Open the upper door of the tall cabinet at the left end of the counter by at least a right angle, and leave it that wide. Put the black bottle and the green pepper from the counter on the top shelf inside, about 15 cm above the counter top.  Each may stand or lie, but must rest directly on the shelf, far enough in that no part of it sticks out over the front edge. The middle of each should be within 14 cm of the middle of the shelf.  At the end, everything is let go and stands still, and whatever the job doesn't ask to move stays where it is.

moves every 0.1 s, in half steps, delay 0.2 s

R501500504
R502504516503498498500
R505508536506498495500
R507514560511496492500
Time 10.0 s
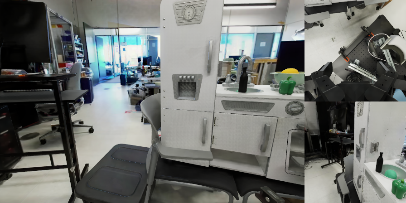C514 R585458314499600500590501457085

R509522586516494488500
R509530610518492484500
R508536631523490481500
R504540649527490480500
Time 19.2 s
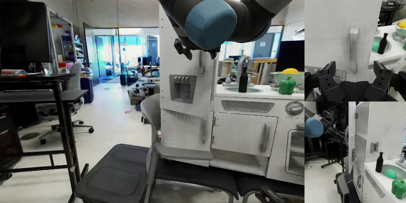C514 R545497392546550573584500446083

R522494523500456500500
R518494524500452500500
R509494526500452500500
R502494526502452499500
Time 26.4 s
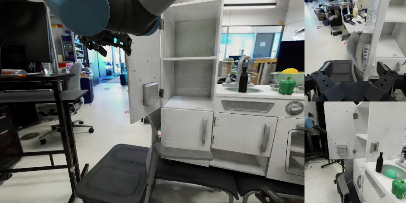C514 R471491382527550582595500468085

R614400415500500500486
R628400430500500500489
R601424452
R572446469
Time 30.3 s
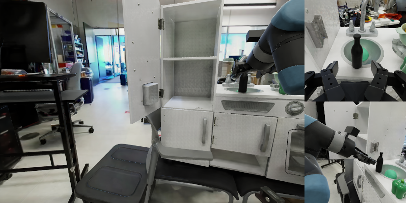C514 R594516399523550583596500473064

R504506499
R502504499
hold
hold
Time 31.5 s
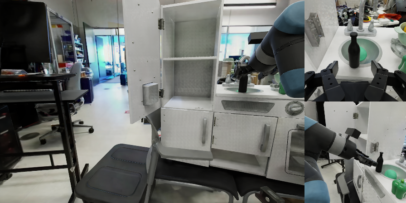C514 R595518400523550583596500473064

R511522542
R512522543
R512522543
R512522543
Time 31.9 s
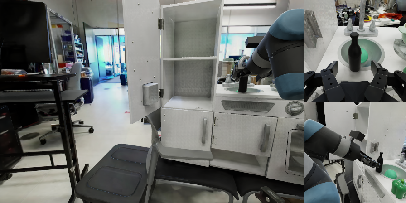C514 R596520404523550583596500473064

R514522542
R512518536
R510516530
R508512521
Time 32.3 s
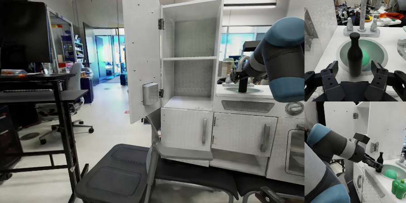C514 R597523409523550583596500473064

R506508515
R506504511500500500460
R503502508500500500460
R504500505500500500460
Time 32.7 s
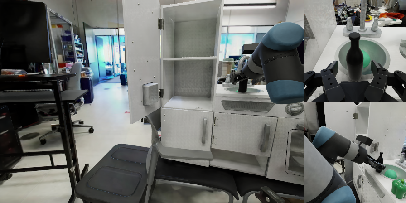C514 R598524411523550583596500473064

R502500503
R502500503500500500460
R501500502500500500461
R501500502500500500471
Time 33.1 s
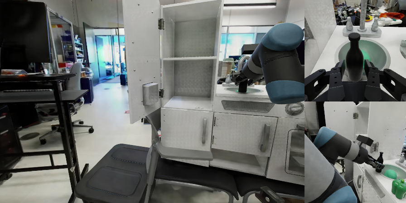C514 R598524412523550583596500473029

R500500500500500500472
R500500500500500500472
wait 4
R500472500
R500446500
R481424471
R461410444500502500490
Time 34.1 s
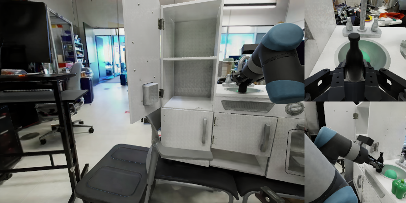C514 R598524412523550583596500473028

R432406428
R408406423500504500490
R386406437502506499490
R373408452
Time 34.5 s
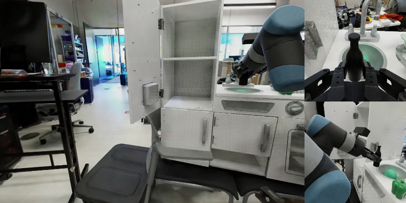C514 R593513406524551583596500472028

R364408474503506500490
R360406489
R359404508501506502490
R359404518
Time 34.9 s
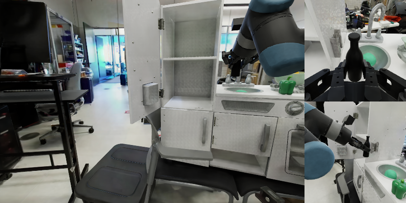C514 R579504401526551582595499470028

R360402529501506502490
R360402536
R363402544503506500490
R365404550
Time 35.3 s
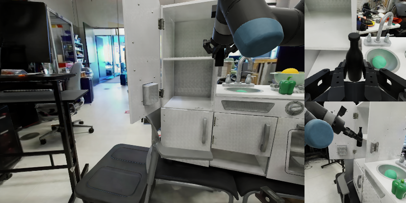C514 R562493404528551582595500468028

R367408556502506499490
R369408562
R401430548
R431452534
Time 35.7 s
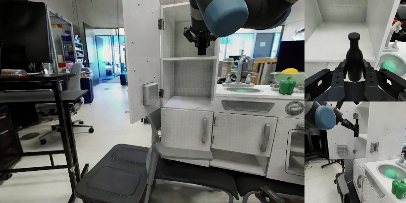C514 R546482411529550581594500466028

R459472518
R478486507
R488492501
R493496500
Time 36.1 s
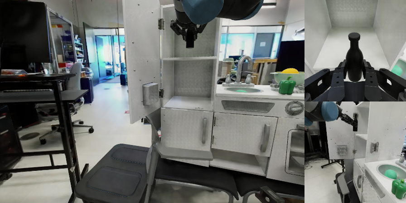C514 R539476415530550581594500465028

R496498498
hold
hold
hold
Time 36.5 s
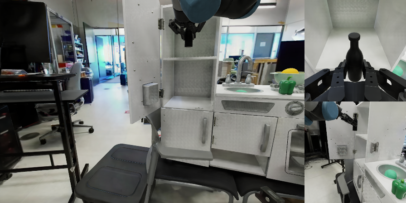C514 R538476415530550581594500465028

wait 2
R497504510
R493508520
R488510531
R484512539
R487512537
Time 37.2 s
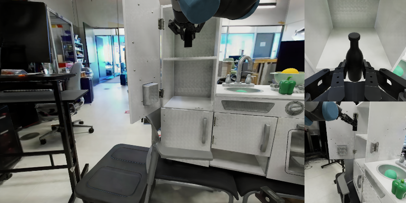C514 R537476416530550581594500465028

R489512538
R491512542
R493514545
R496514548
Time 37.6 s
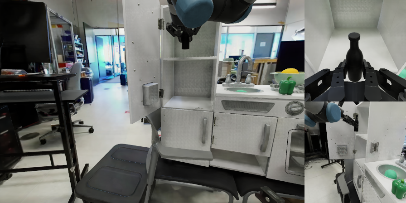C514 R535478420530550581594500465028

R499512543
R502512543
R503510545
R506512548
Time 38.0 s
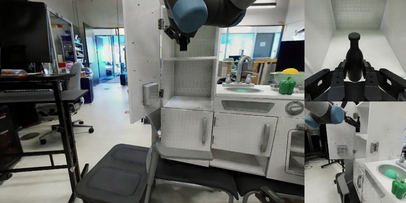C514 R535479425530550581594500465028

R507512550
R508510544
R511510544
R512508546
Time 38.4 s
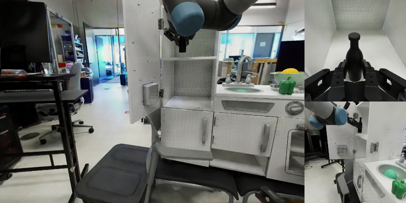C514 R535480430530550581594500465028

R513508548
R514508549
R512508543
R515508544
